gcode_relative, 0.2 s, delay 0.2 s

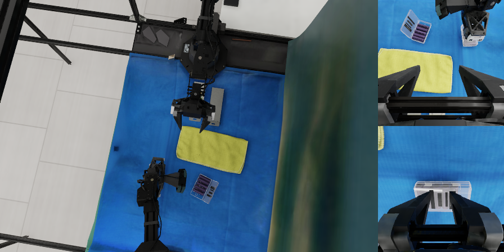R -108 -83 32, 0 6 -100, 5 -100 -6, 30. L -1 99 223, -1 -73 -68, -100 0 2, 65. Camera 25 -94 1302, -3 18 -98, 99 16 0

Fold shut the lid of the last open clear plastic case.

T1 G91 G1 X9.6 Y-3.9 Z25.7 A1.9 B-2.2 C7.5 S29.7
T2 G91 G1 X0.0 Y0.0 Z0.0 A0.0 B0.0 C0.0 S66.8
